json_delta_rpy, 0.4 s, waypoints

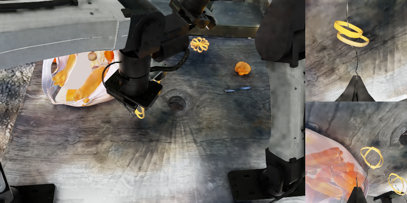R 385 -104 145, -18 41 -89, -91 -42 -1, 0. L 173 19 123, -4 6 -100, -58 -81 -3, 0. Camera -76 8 566, 51 -7 -86, -8 -100 4

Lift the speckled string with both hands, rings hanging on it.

{"right": {"position": {"x": -66.0, "y": -24.4, "z": 33.1}, "rotation": {"roll": -16.4, "pitch": -6.4, "yaw": 3.6}}, "left": {"position": {"x": -22.8, "y": -2.8, "z": 51.4}, "rotation": {"roll": -2.9, "pitch": -1.7, "yaw": -9.8}}}
